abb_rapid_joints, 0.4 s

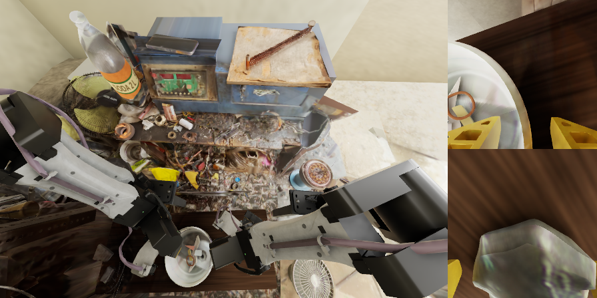R joints 115 111 49 -27 3 54, -114 -45 -36, 3 4 -100, 87 -49 1, 93. L joints -129 76 9 2 27 57, -182 201 -4, -58 0 -81, 17 98 -13, 37. Camera -81 -2 586, 43 7 -90, 8 -100 -4
T_ROB_R: MoveAbsJ [114.7,111.0,48.9,-26.9,3.3,53.9], vmax, fine, tool0;
T_ROB_R: g_MoveTo 93.0;
T_ROB_L: MoveAbsJ [-128.6,76.4,8.8,1.8,27.3,57.5], vmax, fine, tool0;
T_ROB_L: g_MoveTo 36.9;

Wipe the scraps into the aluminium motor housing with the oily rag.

T_ROB_R: MoveAbsJ [114.8,104.0,52.5,-37.7,3.3,54.1], vmax, fine, tool0;
T_ROB_R: g_MoveTo 94.0;
T_ROB_L: MoveAbsJ [-128.5,62.0,15.6,-20.3,27.0,57.7], vmax, fine, tool0;
T_ROB_L: g_MoveTo 37.5;
